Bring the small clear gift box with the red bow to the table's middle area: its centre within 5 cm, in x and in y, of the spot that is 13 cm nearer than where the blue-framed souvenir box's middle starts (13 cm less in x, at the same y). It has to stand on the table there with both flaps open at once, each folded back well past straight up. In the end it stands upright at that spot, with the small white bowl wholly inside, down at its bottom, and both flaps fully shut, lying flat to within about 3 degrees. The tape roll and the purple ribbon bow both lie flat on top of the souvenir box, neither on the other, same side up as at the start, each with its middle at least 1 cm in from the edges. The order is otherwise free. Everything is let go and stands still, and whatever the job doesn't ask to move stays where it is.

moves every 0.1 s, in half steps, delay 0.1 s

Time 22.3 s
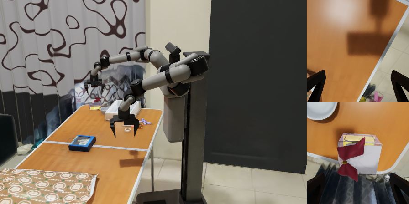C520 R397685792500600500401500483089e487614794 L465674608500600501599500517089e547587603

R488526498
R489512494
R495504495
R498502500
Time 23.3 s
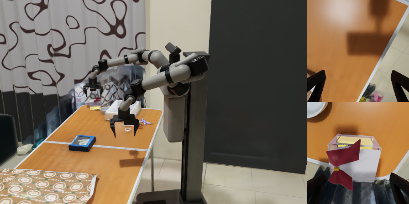C520 R395690792500600500402500482089e484616792 L465674608500600501599500517089e547587603

R507510497500510500500
R507508495500510500500
R509508493498508500500
R506506499498508500500
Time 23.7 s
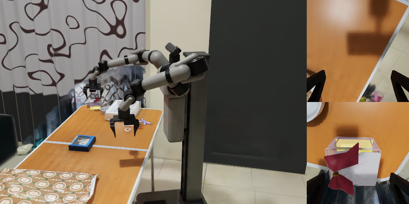C520 R396692791499600499401499488089e484616792 L465674608500600501599500517089e547587603

R506508501500506498500
R506512499
R505512497
R505510497
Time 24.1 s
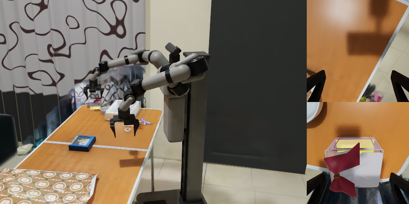C520 R396693792500600500400500491089e484616792 L465674608500600501599500517089e547587603

R502510498
R503510496
R503512496
R502514498
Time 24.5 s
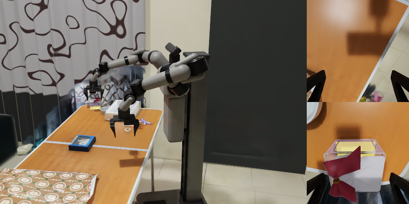C520 R396695791500600499400500490089e484617792 L465674608500600501599500517089e547587603

R502516500
R502516498
R502514500
R502514502
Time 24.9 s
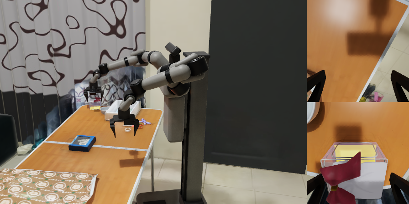C520 R396697791500600499401500490089e484618792 L465674608500600501599500517089e547587603

R502516502
R504516501
R502508498
R502504500
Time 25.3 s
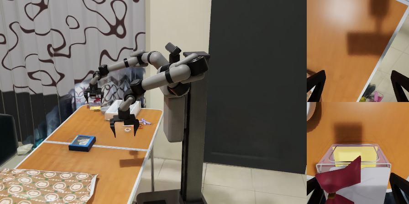C520 R396700791500600499400500490089e483619792 L465674608500600501599500517089e547587603

hold
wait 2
R502500500500500500495
R502500500500500500495
R502500500500500500490
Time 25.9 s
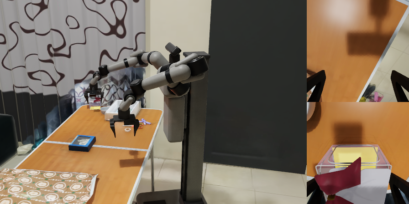C520 R396700791500600499400500490084e483619792 L465674608500600501599500517089e547587603

R502500500500500500490
R500498500500500500490
R500498500500500500495
R502498500500500500495
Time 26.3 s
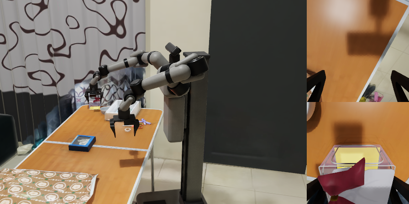C520 R396700791500600499400500490079e483619792 L465674608500600501599500517089e547587603

R502484500500500500495
R500470500500500500505
R500444500
R497420495
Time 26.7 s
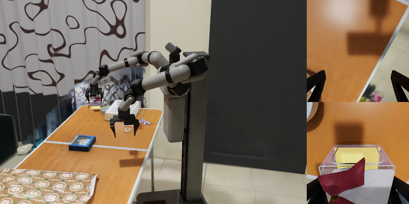C520 R398698791501600499400501490079e484617792 L465674608500600501599500517089e548587603

R498406486
R502406476 Le505514493
R508426451 Le505516493
R515446434500496502500 L493494503
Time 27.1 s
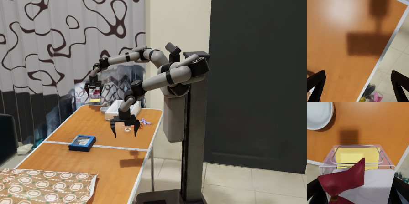C520 R398682786499600500400499491079e487611793 L466675608501600501599499517089e548588603

R526474407498494500500 L496494501
R530488392500494500500 L506504501
R531492375500492500500 L506504501
R528488369500492502500
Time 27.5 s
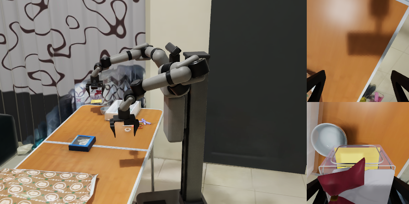C520 R404681769501600500401501488079e489608792 L465675608500600501599500517089e548589603

R527490363499492504500 L496502497506500501500
R530492359499490504500 L494506497512498502500e505514495
R529494363500492502500 L490510498523498506500e505516495
R529492363500492502500 L481508503531500511500
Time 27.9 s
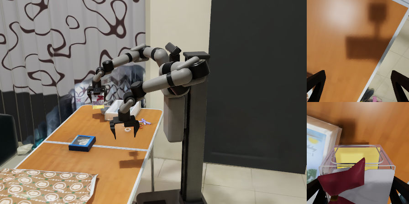C520 R412681739501600500401501484079e483610788 L466677608501599510598498518089e548590602

R532492359498490502500 L474510498540496515500
R536494358498490502500 L478522498548494514500
R536494360500490502500 L478532496555492513500
R538494358500490500500e436506422 L476534498558492514500
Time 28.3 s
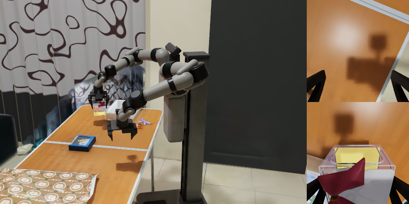C520 R419682713501600500402500480079e472614778 L460679607489590541598502522089e545595599

R536492356498490502500e438504410 L476534496560492516500
R532492359498490502500 L478536498560492514500
R531494365500490502500 L484536499555494511500
R534496368500492502500 L485534504551496511500
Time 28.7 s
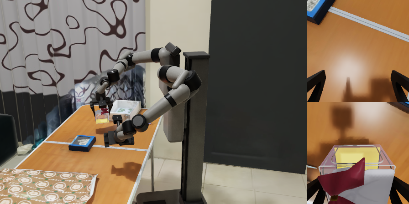C520 R426683686501600499403501474079e461617760 L455684605476564573596503529089e537605594

R532494380500492502500 L486528502543496509500
R528494393500492500500 L488524500539496509500
R523496413 L489516502531498507500
R521494424500496502500 L493516503525498506500
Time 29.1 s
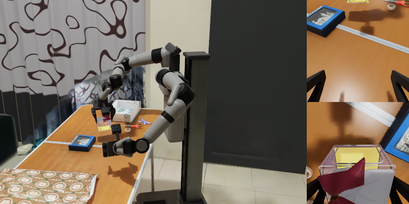C520 R431683667501600499404500471079e455619744 L453688604471543586595501532089e531616591

R518494442 L493510503519498505500
R512494453 L496508499514498502500
R510496455500498500500e502486454 L500504500506500501500
R513498449e505486448
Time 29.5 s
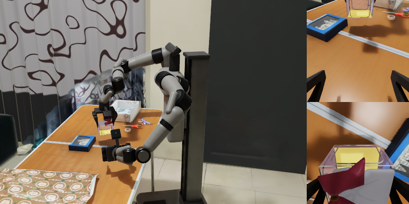C520 R435684655501600499405501470079e455620732 L452690604469532590594499533089e529622590

R517502438
R520510430500494502500
R517520446
R513524462
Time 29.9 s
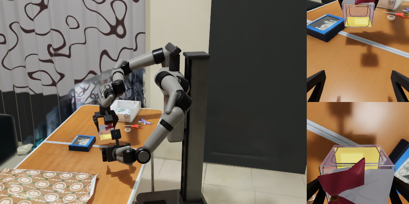C520 R438686645500600499405500468079e456620723 L452690604469532590594499533089e529623590

R505526483
R501526492
R501532496
R501538496
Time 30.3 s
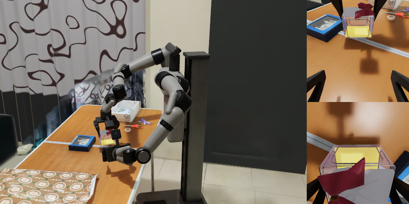C520 R438691642500600500405500468079e456624719 L452690604469531590594499533089e529623590

R501534496
R501526496
R501516496
R501512496e501496496
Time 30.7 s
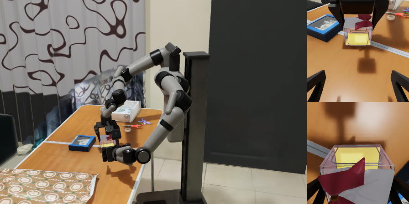C520 R439698642500600500405500468079e456629718 L452690604469531590594500533089e529623590

R499506496498498500514e501490496
R500498498500498500512
R498496498500498500508
R498494498
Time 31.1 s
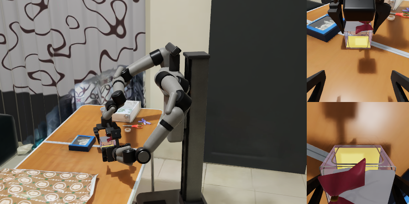C520 R439700642500600499405500467089e456629718 L452690604469531590594500533089e529623590

R498494498
R500494498
R500496498
hold
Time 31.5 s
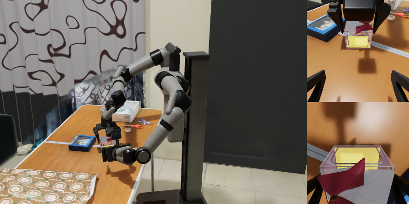C520 R439700641500600499406500467089e456628718 L452690604469531590594500533089e529623590

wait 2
R500484500
R500472500
R498458500
R500450500496500499500
R497466504485500495500
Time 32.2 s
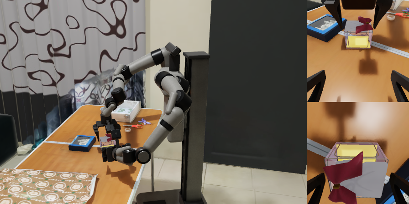C520 R439694641500600499406500466089e456626719 L452690604469531590594500533089e529623590

R495486507475502490500
R489504514468502486495 L494504513
R491510517462502483495 L489508527
R494510513464502484490 L481514552
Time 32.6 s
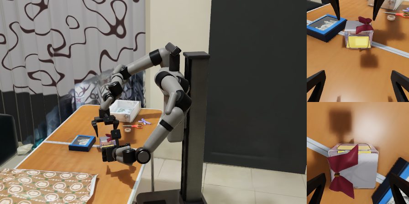C520 R437690641508597476406499466085e454632731 L451691606469531590594500533089e528624590

R494510513468502486492 L476520571
R498510510474502487493 L470522580
R499506508477502490500e509532544 L468522582
R499506506483502493500e507518532 L473520575
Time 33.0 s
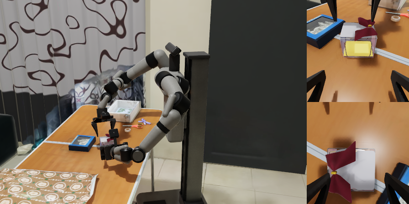C520 R436691642515589457406500467074e455641743 L446697620469531590594499533089e527626590

R499502504489500496500 L477516563
R500500502494500497500 L480510547
L483508542
R504498501 L485508540
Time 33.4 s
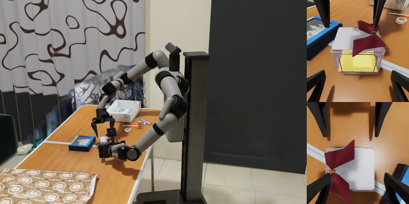C520 R435691643516587453406500467074e456643746 L443700631469531590594499533089e524629591

L485510540
L486506534
L489504527
L493500515
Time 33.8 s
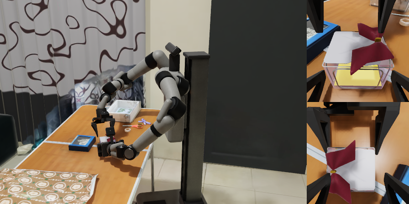C520 R436691643517586453406500467074e456643746 L441702637469530590594499533089e523631591

L497500506
L498498502500500502495
L498498502500500502495
L498498502498500500490
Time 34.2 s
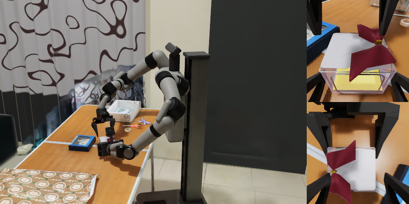C520 R436691643517586453406500467074e456644746 L440702638469530590595499533084e522632591

L498498500498500500490
L498498500498500502490
L498498500500500500490
L498498500500500500495
